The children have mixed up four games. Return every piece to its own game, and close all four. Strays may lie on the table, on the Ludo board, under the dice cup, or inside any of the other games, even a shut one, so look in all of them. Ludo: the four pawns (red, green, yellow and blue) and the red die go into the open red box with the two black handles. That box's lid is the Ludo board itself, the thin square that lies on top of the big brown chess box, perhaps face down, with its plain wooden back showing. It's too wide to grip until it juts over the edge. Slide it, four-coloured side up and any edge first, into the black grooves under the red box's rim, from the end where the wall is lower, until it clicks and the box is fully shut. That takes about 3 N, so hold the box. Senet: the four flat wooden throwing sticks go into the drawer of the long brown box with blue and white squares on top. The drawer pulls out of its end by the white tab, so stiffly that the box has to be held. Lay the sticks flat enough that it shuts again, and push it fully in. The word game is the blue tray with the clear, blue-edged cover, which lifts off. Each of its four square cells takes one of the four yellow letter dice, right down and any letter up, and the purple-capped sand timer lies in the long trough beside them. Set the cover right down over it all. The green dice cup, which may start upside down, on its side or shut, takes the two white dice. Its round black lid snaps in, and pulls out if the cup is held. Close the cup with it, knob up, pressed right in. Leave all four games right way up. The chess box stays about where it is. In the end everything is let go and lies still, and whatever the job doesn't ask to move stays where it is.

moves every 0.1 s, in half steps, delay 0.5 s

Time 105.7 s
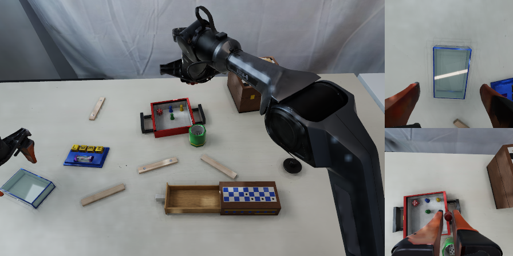C547 R495612392494584554600504505008 L392632330501600500536500593089

R478572494
R483562497499500499492
R490552498
R496540498
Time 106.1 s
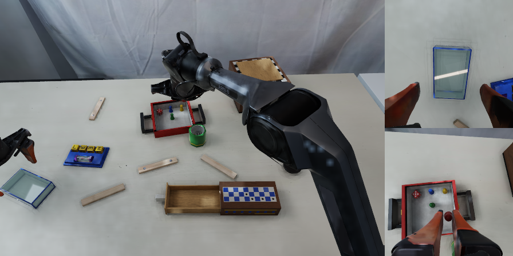C547 R489625389496587549600501507008 L391632330501600500536500593089

R499536499
R501532499
R501532499
R500530497
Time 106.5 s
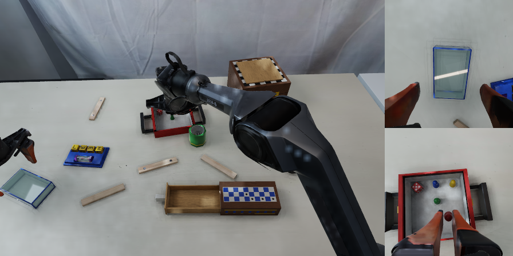C547 R485636388497588548600500507008 L391632330501600500536500593089

R500528497
R500528497
R500528497
R503524497
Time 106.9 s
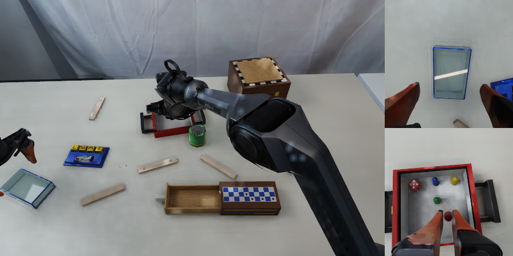C547 R484641388497588548600500507008 L391632330501600500536500593089

R503518497
R503514497
R503512497
R503512497
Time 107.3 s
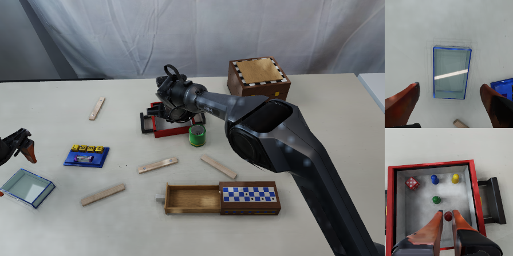C547 R484643388497588548600500507008 L391632330501600500536500593089

R503510497
R500508497
R500506497499500499514
R500504500499500499507
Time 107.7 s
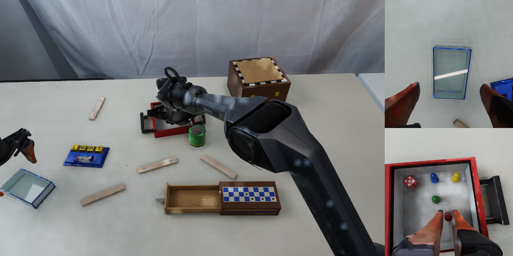C547 R484645388497588548600500507008 L391632330501600500536500593089

hold
hold
R500496500
R500494500
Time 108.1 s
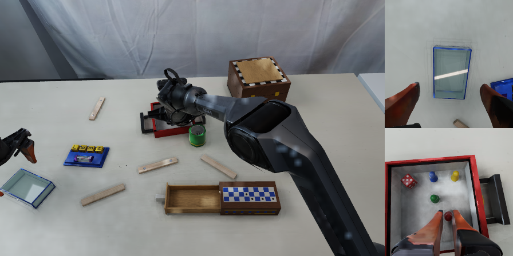C547 R485646388497588548600499507010 L391632330501600500536500593089

R499494501
R500496500
hold
hold
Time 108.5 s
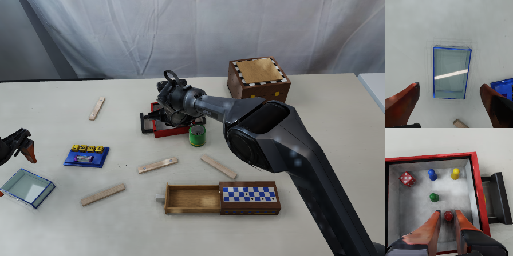C547 R485647388498588547600499507015 L391632330501600500536500593089

hold
R501472499 L500518500
R501448499 L500534500
R500448500 L500532500
R497440500 L500530503
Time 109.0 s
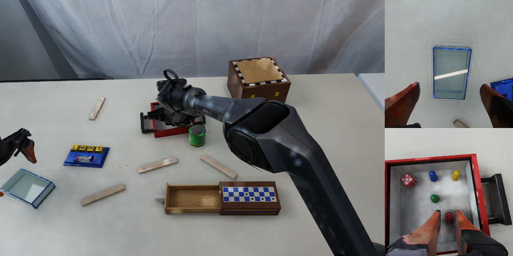C547 R485646388498588547600499507015 L391632330501600500536500593089

R496442501 L498528504
R497448500 L498528504
R500452500 L500524503
R500466500 L500514500
R500478500 L499512501
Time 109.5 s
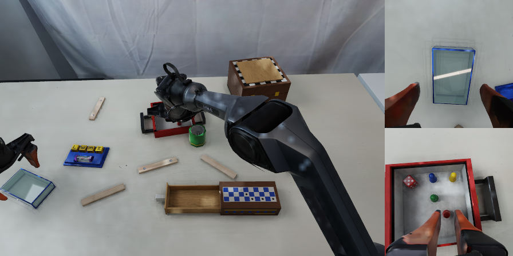C547 R485642387499588547600497507015 L392637329501600500536500593089

R499484501 L500514503
R499488501 L500518503
R499488501 L500518500
R499488501 L500518500
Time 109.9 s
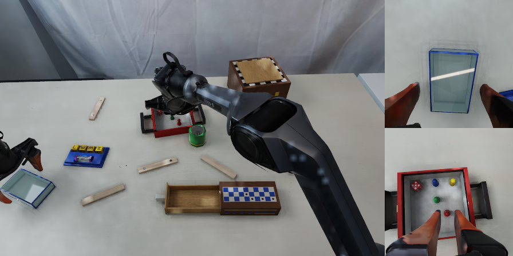C547 R485635387499588547600498507015 L392641329501600500536500593089

R499490501 L501516501
R500492503 L500510503
R500496503 L500506503
L501502501
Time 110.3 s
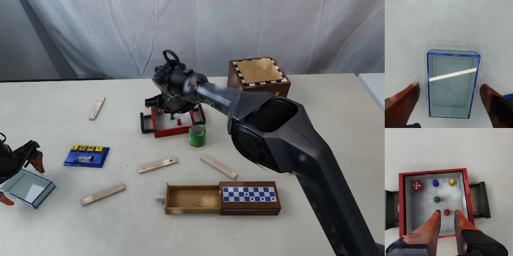C547 R485634387499588547600498507015 L391644330501600500536500593089

hold
hold
hold
L500500500500502500460
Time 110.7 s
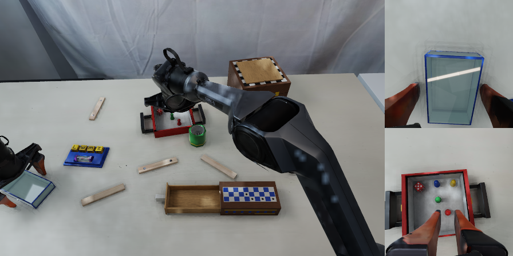C547 R484633387498588547600498507015 L392646330501600500536500593089

L500500500500502500460
L500500500500502500460
L500500500500500500460
L500500500500500500460
L500498500500500500460
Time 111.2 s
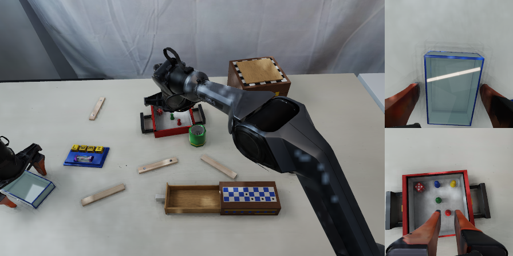C547 R484633387498588547600499507015 L391647330501600500536500593082

hold
hold
hold
hold
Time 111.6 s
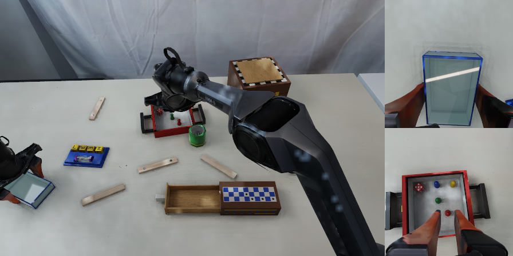C547 R485633388498588547600499507015 L392647330501600500537500593068

R527502485494498497517 L503472500
R553502469490496493517 L504446502
R563504465487494493508 L503432503
R566506465489494494500 L523444522500496500490
R568508461487494495500 L546460539499492501490
R572508457487494495500 L561472550499488501490
R549506470492496497500 L546482537499490501490
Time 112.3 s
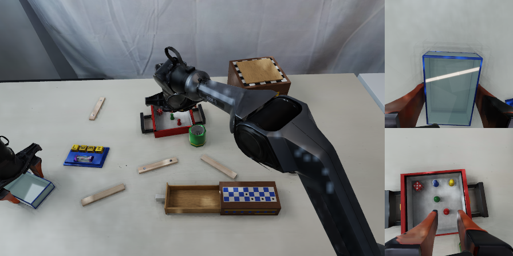C547 R487632386499589546600498507027 L392645329501600500537500593068

R549506470493496498500 L547492535497488500490
R555508465492496500500 L554496543497484500490
R569508457490496498500 L566498553500482500490
R552508470492498500500 L548496540500486500490
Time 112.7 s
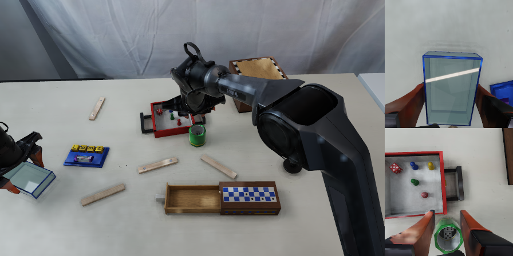C547 R499632380502592539599494510031 L396638333501600500535500594068

R550508469492498500500 L550496538500484500490
R558508465493498501500 L557498543500482500490
R569508457492500500500 L569498553503478500490
R550508469 L551496540503484500490
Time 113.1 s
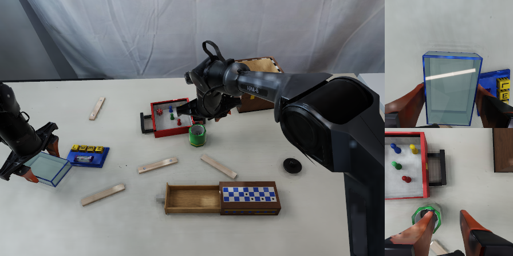C547 R509632374503594533599493512031 L405637340501600498529501596068

R550506469496500501500 L549496537501482499490
R558508465494500503500 L551496537501482499490
R569508459494502503500 L558496544501478499490
R550508469 L547494532501484499490
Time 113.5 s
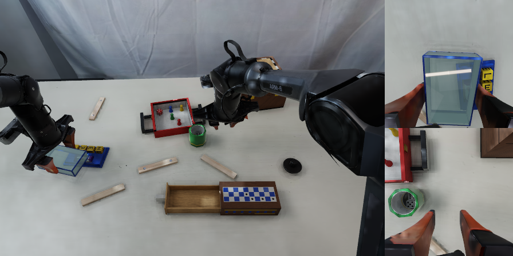C547 R519631368503596529599493512031 L414638347500600499521501598068

R549508467497504503500 L525494518501490499490
R556508463497506503500 L510494505
R569508457496508504500 L503494503
R550508469497504503500 L503494503
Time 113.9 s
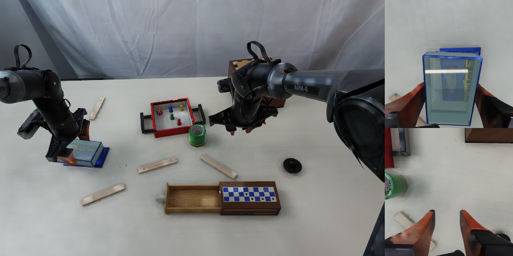C547 R529631363503597525599494511031 L422638353500600500512500599068

R550508469498506504500 L503494503
R555508465500508506500 L503494503
R562508461498510504500 L503496503
R550508469500508503500 L501498501
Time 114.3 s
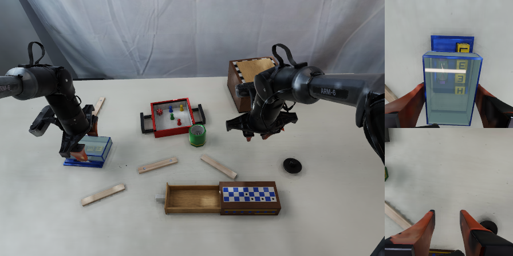C547 R539631357503597523600495508031 L426639356501600500508500600068

R540508473500508503500
R533508477503506503500
R530508480501506501500
R525508482501506501500
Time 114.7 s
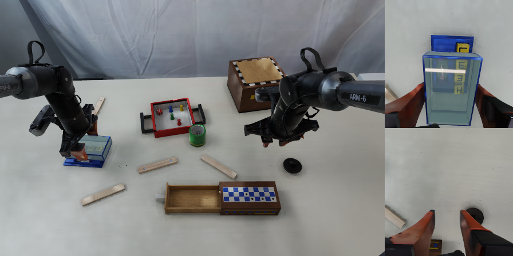C547 R549631351502598521600497503031 L426638356501600500507500600068

R520508486
R516508488500504503500
R514508489
R513508488501504501500
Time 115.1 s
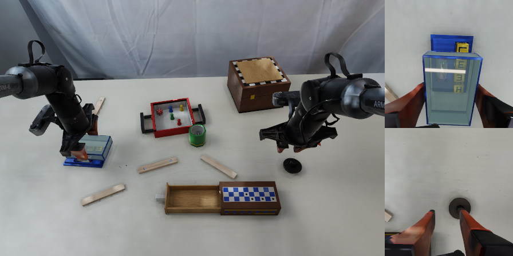C547 R557631347502598521600498499031 L427638356501600500507500600068

R513508488
R510508490
R507508493
R502508496
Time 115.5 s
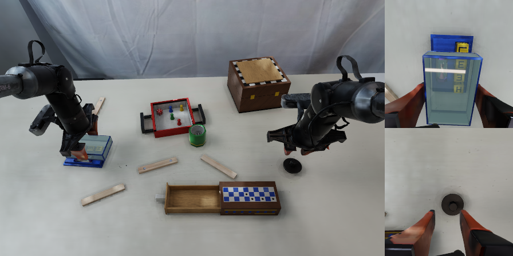C547 R560631345502598522600499496031 L427638356501600500507500600068

R499508496
R499508496
R499508496
R499506496
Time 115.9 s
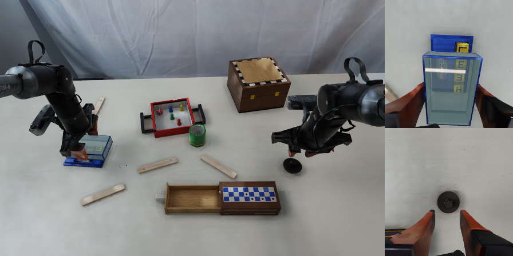C547 R562631344502598522600499494031 L427638356501600500507500600068

hold
hold
hold
hold
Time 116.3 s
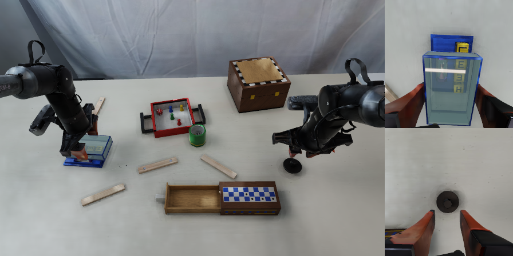C547 R562631344502598522600499494031 L427638356501600500507500600068

L489502500500500503490
L479504501
L472506502
L472506502
